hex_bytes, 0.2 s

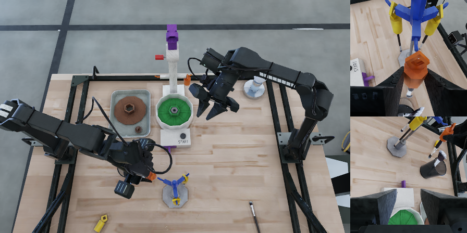R 93 782 364, -48 68 -56, -83 -56 2, 37. L -86 813 165, 59 77 -24, -38 0 -93, 27. Camera 1020, -1 91 42, 100 1 0

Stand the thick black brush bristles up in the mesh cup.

7C27E87D47EF82E91B85A800800800800800800FFF
